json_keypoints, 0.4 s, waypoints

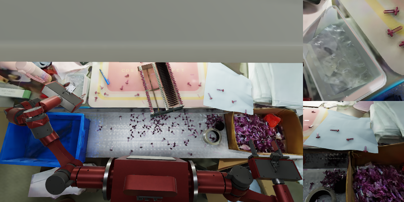R 210 -495 331, 93 -2 -36, -1 -100 3, 92. L 448 413 279, 58 -2 -81, -50 -80 -34, 92. Base. Camera 182 1 1036, 28 1 -96, 4 -100 0
{"right": {"points": [97.7, -493.0, 373.7, 210.2, -439.6, 328.8, 209.2, -551.2, 332.5]}, "left": {"points": [377.7, 415.9, 376.7, 419.6, 369.0, 260.2, 475.5, 458.0, 298.1]}, "base": [0.0, 0.0, 0.000]}

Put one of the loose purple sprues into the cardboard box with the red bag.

{"right": {"points": [97.8, -492.7, 373.6, 210.3, -439.4, 328.7, 209.2, -550.9, 332.5]}, "left": {"points": [377.7, 415.9, 376.5, 419.6, 369.0, 260.0, 475.6, 458.0, 297.9]}, "base": [19.9, 2.1, 0.009]}
